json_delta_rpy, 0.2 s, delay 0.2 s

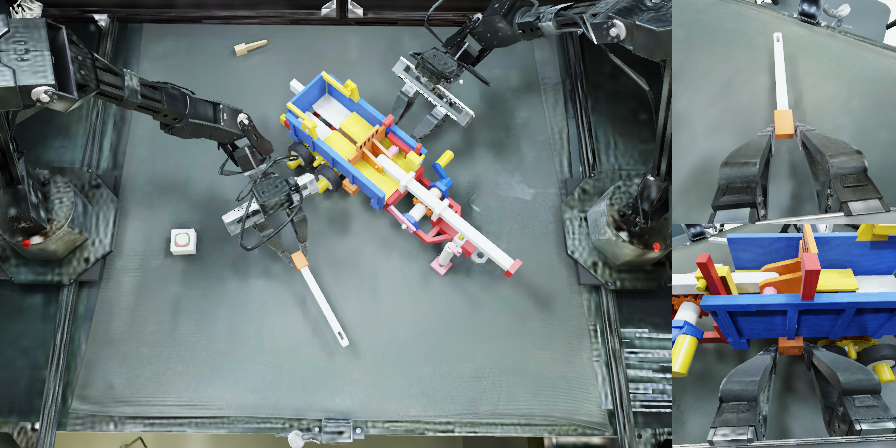R 140 -94 70, -67 61 -42, 67 74 1, 24. L -57 67 50, -73 -41 -55, -50 87 2, 18. Camera -362 5 993, 35 0 -93, 1 -100 0

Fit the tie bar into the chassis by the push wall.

{"right": {"grip": 0.00}, "left": {"position": {"x": -1.8, "y": 2.9, "z": 37.7}, "rotation": {"roll": -0.1, "pitch": -0.4, "yaw": 6.9}, "grip": 0.00}}
